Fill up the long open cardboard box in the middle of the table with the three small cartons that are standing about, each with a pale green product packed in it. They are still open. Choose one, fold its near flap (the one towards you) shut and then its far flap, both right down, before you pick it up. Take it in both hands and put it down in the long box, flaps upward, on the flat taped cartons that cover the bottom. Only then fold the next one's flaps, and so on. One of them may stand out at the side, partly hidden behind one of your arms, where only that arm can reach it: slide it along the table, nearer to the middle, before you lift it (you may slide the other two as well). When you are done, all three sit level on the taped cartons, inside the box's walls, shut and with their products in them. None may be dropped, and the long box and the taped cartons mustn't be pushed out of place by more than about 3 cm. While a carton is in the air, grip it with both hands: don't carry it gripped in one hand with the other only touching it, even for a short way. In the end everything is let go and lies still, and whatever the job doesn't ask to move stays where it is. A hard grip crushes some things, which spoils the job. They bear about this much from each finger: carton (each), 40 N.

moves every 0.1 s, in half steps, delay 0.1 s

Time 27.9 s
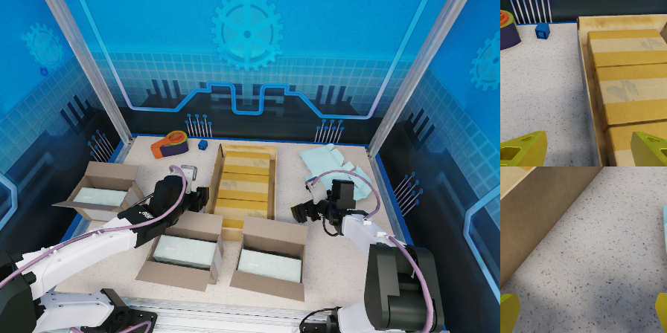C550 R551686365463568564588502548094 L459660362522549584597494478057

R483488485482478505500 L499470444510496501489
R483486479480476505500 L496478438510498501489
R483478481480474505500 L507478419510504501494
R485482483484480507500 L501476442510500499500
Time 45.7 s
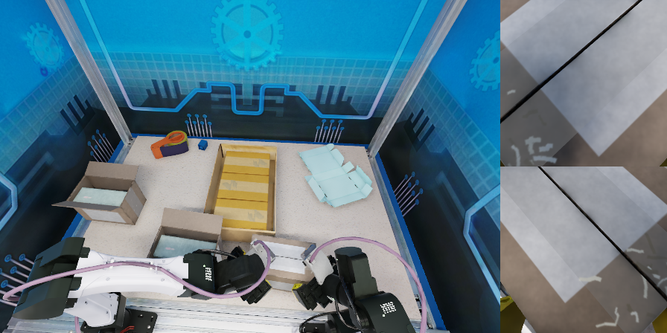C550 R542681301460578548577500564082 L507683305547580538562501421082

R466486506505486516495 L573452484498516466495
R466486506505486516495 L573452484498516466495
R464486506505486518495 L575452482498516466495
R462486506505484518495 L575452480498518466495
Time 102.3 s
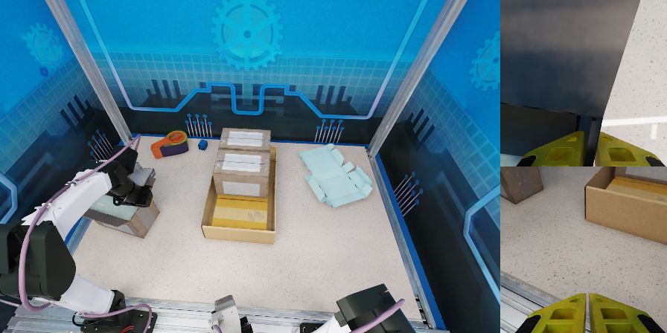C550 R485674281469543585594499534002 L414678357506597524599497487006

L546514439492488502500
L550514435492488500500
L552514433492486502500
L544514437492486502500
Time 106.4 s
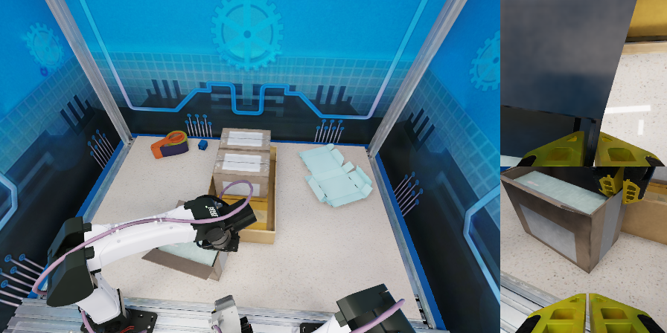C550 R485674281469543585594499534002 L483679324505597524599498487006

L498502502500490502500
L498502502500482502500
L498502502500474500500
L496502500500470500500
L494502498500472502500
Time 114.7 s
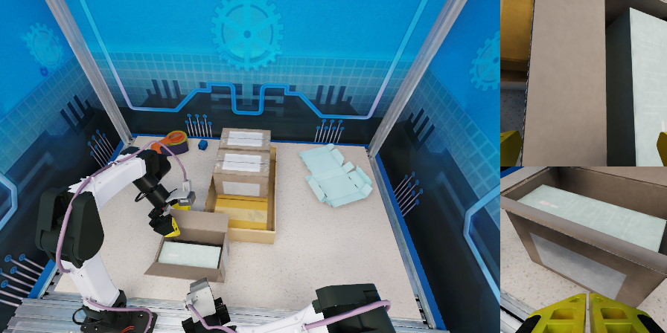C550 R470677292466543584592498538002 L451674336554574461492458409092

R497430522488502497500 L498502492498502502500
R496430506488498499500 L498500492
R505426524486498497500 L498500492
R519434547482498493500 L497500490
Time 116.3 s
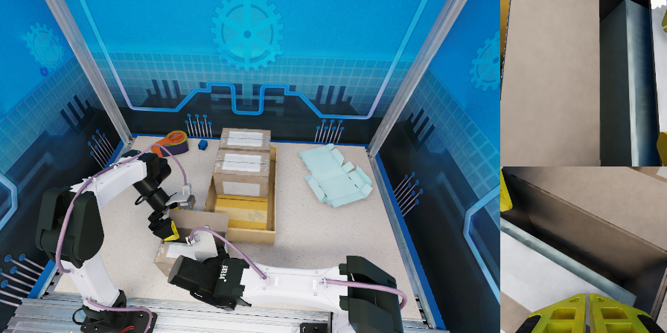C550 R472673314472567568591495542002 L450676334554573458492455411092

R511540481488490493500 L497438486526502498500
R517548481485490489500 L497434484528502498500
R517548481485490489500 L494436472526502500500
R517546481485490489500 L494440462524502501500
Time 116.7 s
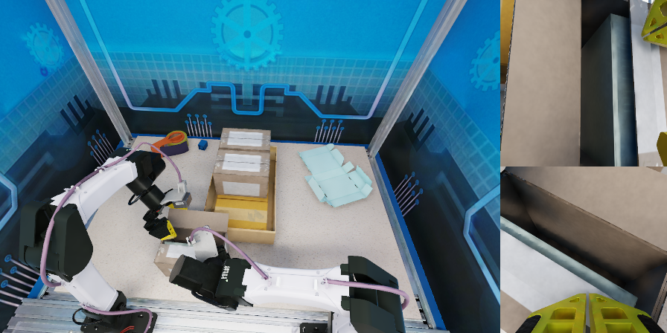C550 R472673315471567568590495543002 L450669333555576466491465407092

R517546481485492489500 L494458438524494503500
R517546481485492487500 L495478416524484505500
R517546481485492487500 L497506414522478505493
R517546481485492487500 L500522432524474505493
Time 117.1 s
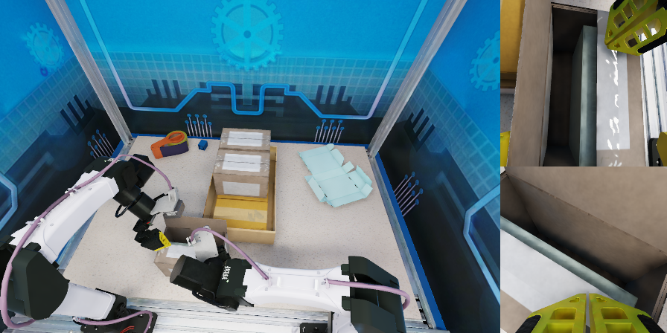C550 R472673315471567569590496543002 L450661325558579478492478403092

R517546481485492487500 L506542460520464507500
R517548481485492487500 L509556475518456507500
R519518479485492487515 L508546500512456507500
R523488477485492487515 L505530520510460505500
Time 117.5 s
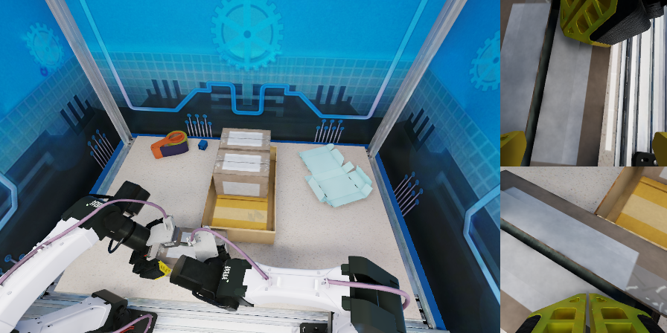C550 R472673315471567569590496543002 L450666310558581491504486401086

R522458473485490489508 L506518534506464506500
R518456473485492491500 L504514530506474506500
R517460477494490498511 L501520522506476506500
R517464479500488506511 L497532514503476510500
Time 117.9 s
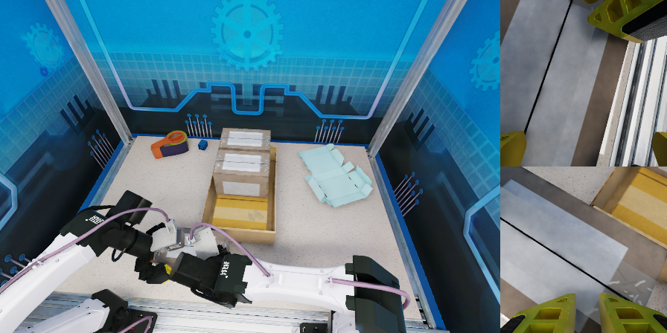C550 R474671313474572564589492545018 L451671309556583500520486403086

R513470477503484512517 L492542508501478512500
R509476475505482514512 L486552505495480516500
R502476474507480518517 L484552501491482517500
R498474472507480520512 L482556499489482519500
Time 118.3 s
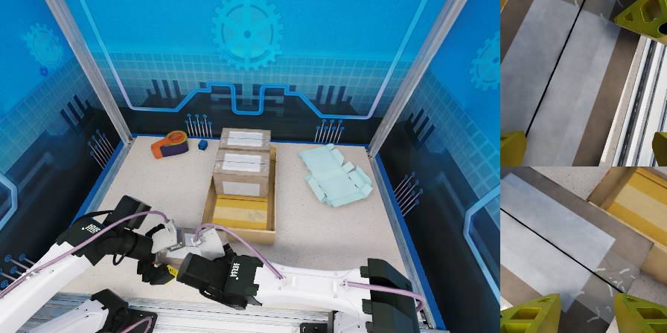C550 R477670312472572564587492548037 L451671309558582506526489404085

R500474472507482520517 L478526495489486519500
R500472472507484522512 L474496494489488519500
R500476474507484520506 L472466494489488519500
R499476478505486518500 L472464494491490519500
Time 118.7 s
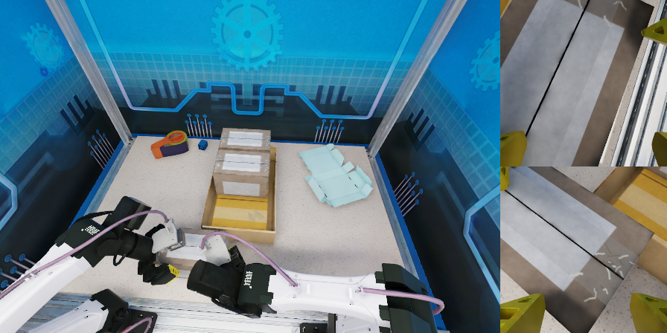C550 R480671308465569563584493554059 L451671309556582506529487405085

R501482478505486518511 L459468512508486506500
R505492476507484520511 L442482528520482495500
R505506476507482520517 L425504526529480486500
R497512482507482520512 L430526508531488482500
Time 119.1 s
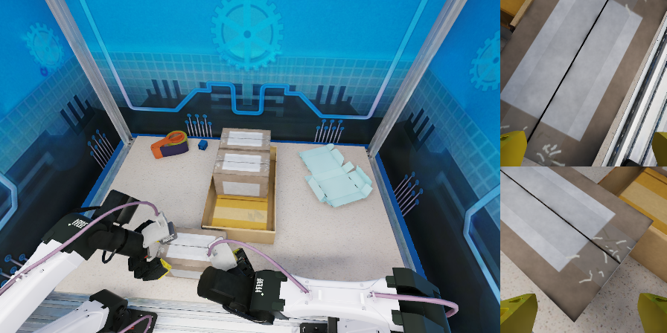C550 R483673306461567563581493558072 L443667312553584513541488409085

R485498487505486522506 L459528492523502485500
R476500493507486524511 L489540489525508480507
R470504502508486526511 L507552490527512474507
R472500502507486524506 L510548493523508477500
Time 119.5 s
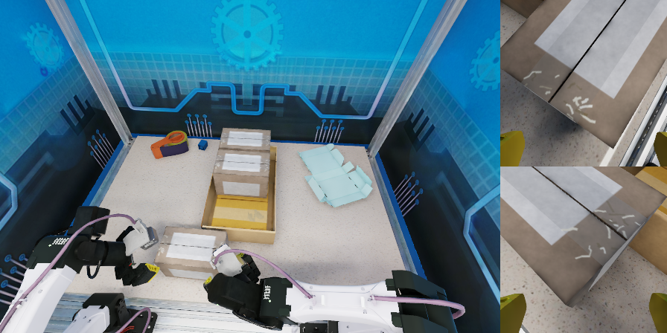C550 R484679305456564563579493562088 L435674311558578525548492413090

R466504508507486524500 L517534517532506472500
R463508516507488524500 L528524532538510470500
R469510514507490520500 L526520531533508474500
R469510512507488518500 L522508531533506476500
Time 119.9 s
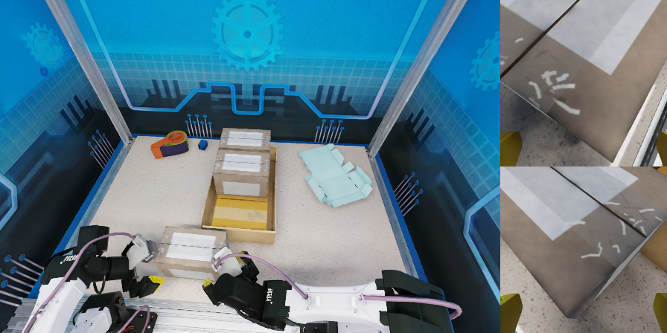C550 R483684307451561563576495565091 L436685309567568529547491412092

R467502510507486520500 L520496533537506476500
R470494508505488520500 L514494525529504480500
R476494503503490516500 L509490521523504487500
R478490499503492516500 L507486520522504493500
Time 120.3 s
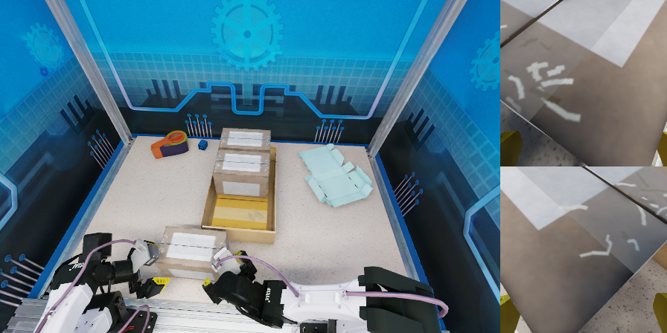C550 R481688309447558562574495567091 L439688310574558533546493411092

R482490499503494514500 L505490516518504495500
R488492499501494512500 L505492512514504497500
R486472503501496510500 L505474514514502497492
R482452507501496510500 L507460516512502497492
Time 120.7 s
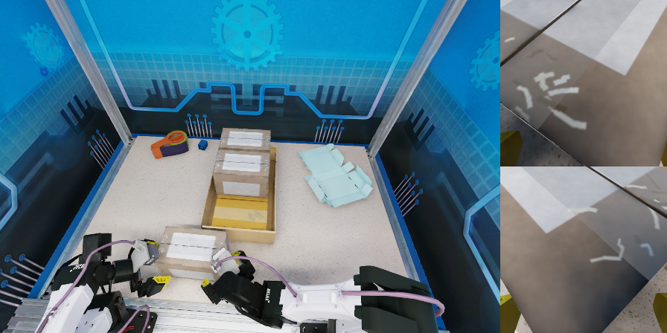C550 R480689309445557562573496568091 L439688311575556535545495411090

R482452507501496510500 L505460516512502499495
R480454503501496510500 L505464516510502499500
R484458501503496512500 L503470514510502499500
R486462499503494512500 L503476512508500500500
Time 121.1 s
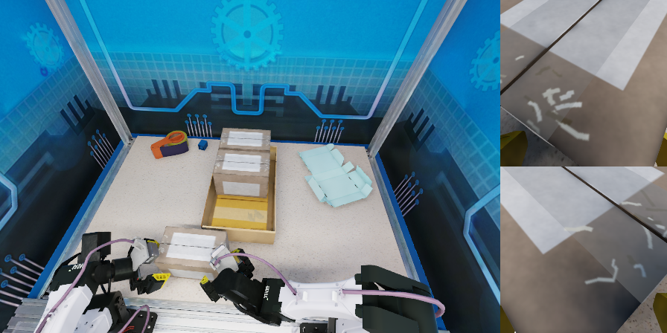C550 R479687310446557562573496568091 L439686312575555536545497411084

R486462499503494512500 L503476512510500499500
R486462499501496512500 L503476512510500499500
R488466499501496512500 L501478512510500499500
R490476501500498508500 L499484510508500500500
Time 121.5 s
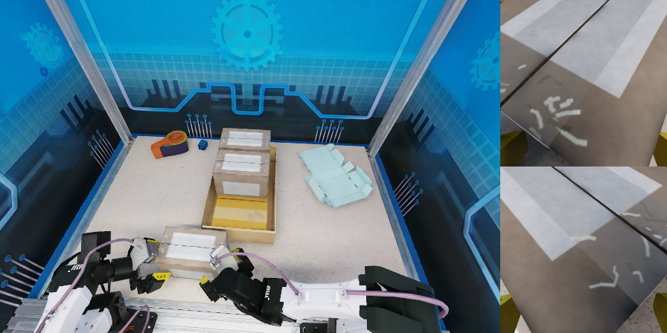C550 R479686309444556561573497569091 L440685312575555536545497411084

R494490500 L500492506
R496496500 L500496504
L500496504
hold
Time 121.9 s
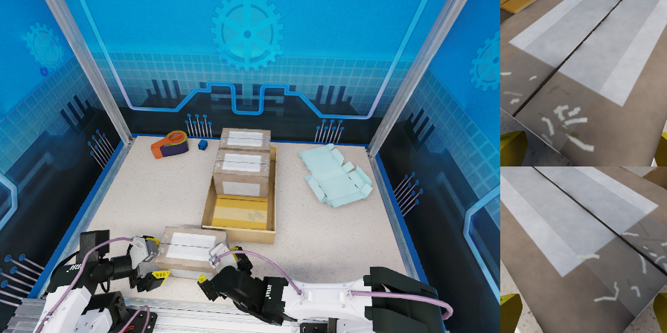C550 R477683309442554561572499569091 L440683313575554538545499411084

hold
hold
hold
hold
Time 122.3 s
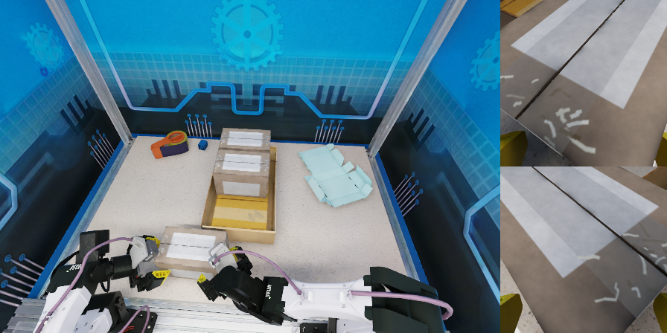C550 R477683309442554561572500569091 L440683313576553538545500411084

R490492497500496504495 L506500496498504496495
R480486495500494508495 L510498493498506494495
R474480494501492512495 L512498491498506492495
R471480492501492514495 L511498489498506492495
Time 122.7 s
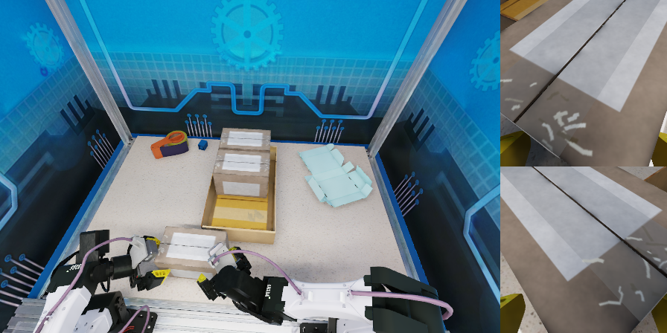C550 R477682309441554560571500570086 L440682313576552538544500410079

R467476492501490516495 L513498489498508492495
R463472490501488518500 L517498485495510490500
R457468489501488520500 L519496483495510488500
R453464487501486522500 L521496483495512486500
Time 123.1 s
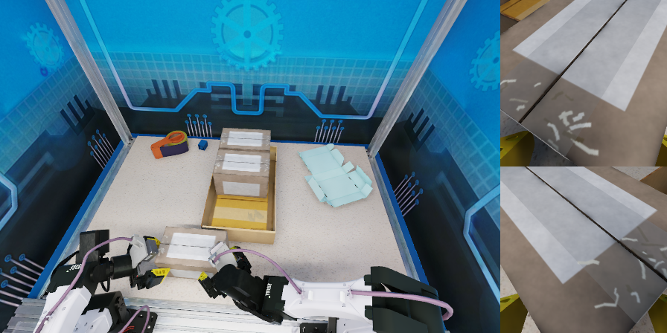C550 R477682310442554561572500569082 L440682314576552538545500411075

R451462485501484522500 L521496481495512486500
R451462485501484524500 L523496481495512486500
R451462485501484524495 L523494481497512486495
R451462485501484524495 L523496481497512486495
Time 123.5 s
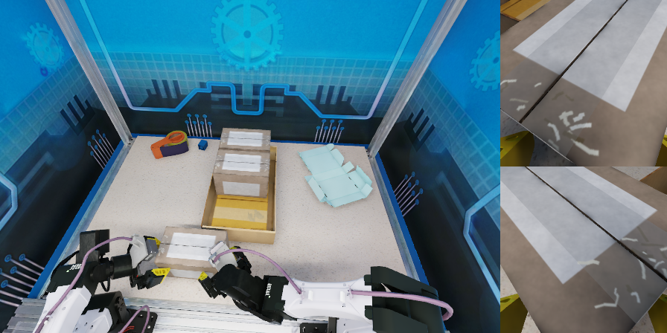C550 R477682310442554561572500569081 L440682314576552538545500411074

R449462483501484524495 L523496479497514486495
R449462481501484524495 L523496477495514486495
R449462481501482524495 L523496477495514486495
R449462479501482524495 L523496475495514486495
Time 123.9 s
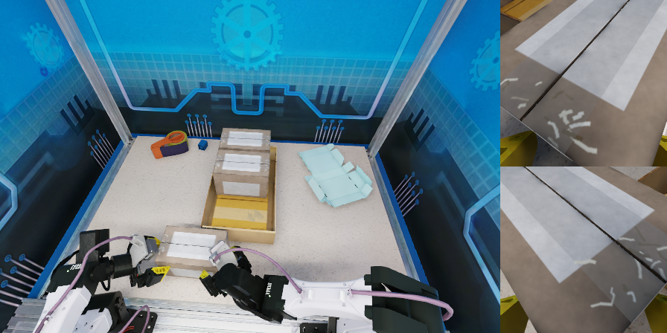C550 R478682311442554561573500569078 L440682314576552539545500411070

R449462479501482524508 L523496475495514486495
R447462479501482524500 L523496475495514484495
R447462479499482524500 L525496474495514484508
R447460479499482524500 L525496474495514484500
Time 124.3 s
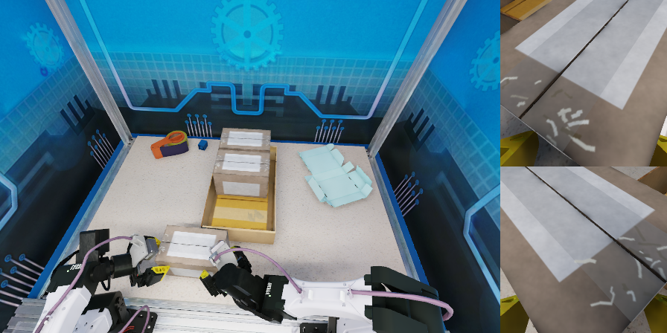C550 R478682311442554561573499569077 L440682314576552539545501411068

R447462479499482524500 L525496474495514484500
R447462479499482524500 L525496474495514484500
R447462479499482524500 L525496474495514484500
R447462479499482524500 L525496474495514484500
R447462479499482524500 L525496474495514484500
R447462479499482524500 L525496474495514484500
R451454479499482522500 L524486471493514484500
R453446479499482520500 L524478469491514485500
R457432481499484518500 L524460469491514485500
R461420482501486516500 L522444471491512487500
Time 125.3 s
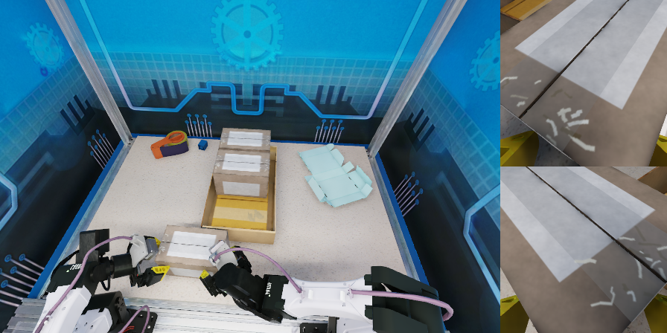C550 R478682311443555561573499569077 L440681314576553539546500411068

R465404484501488518500 L521432475491512487507
R469396488503488518500 L519430475491512488500
R469388490503488518507 L519426477489510489500
R467384492503488518500 L519424479489510489500
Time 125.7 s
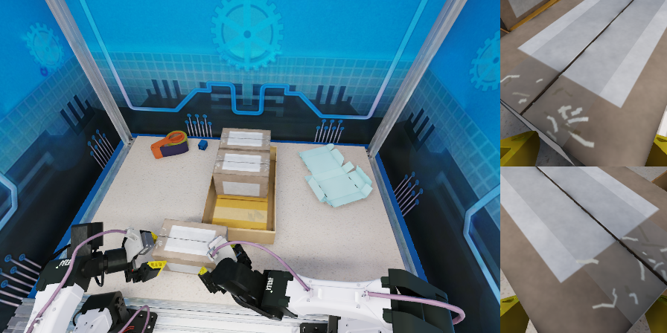C550 R478674311443555561573498569076 L440671315576552540545502411067

R468380494503488518500 L521420483489510489500
R468376498503486518500 L521420485487510489500
R464364502505488524500 L521418491489512489500
R460354506506488530500 L522418495491512488500
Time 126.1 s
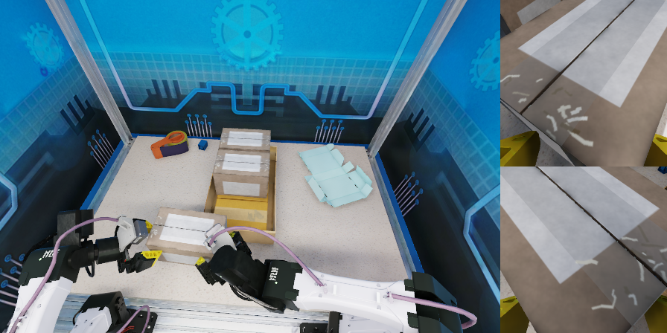C550 R478660313444555562573497568076 L440657317576551541545505411067

R460384500506486530500 L521448489489512489500
R459414492504486530500 L521478479487512489500
R459440484504484528500 L520500469483512489507
R459448482502484526500 L520504469485512489500
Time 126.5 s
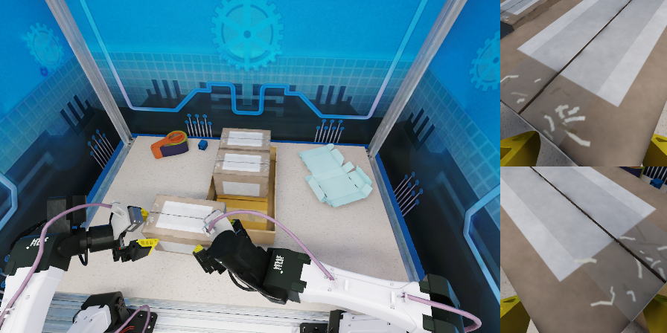C550 R478650316444552564574498567075 L440649320576550542545507411066

R459448482502486526500 L520502471485512489500
R459448482504486526500 L520500471487512489500
R459448484504486526500 L520500471487512489500
R459448484504486526500 L520500471487512489500
R463450488504482526500 L525496486489508491500
R467452490503480524500 L528494502491504490500
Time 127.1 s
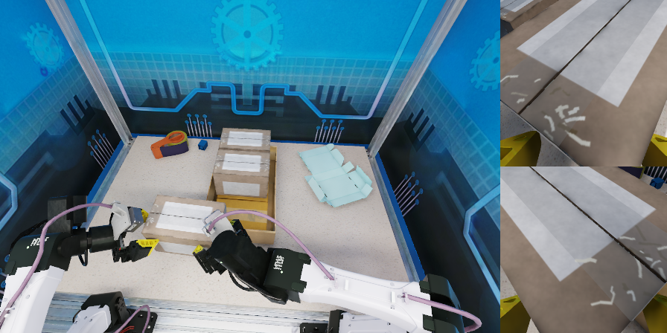C550 R478650316443553564574498568075 L440649320576551542545506411065

R478456501503478522500 L539490518493504490500
R484460507505476522500 L548488531499502488500
R497468516505474522500 L561488544501502488500
R505476522505472520500 L571490554503504488500
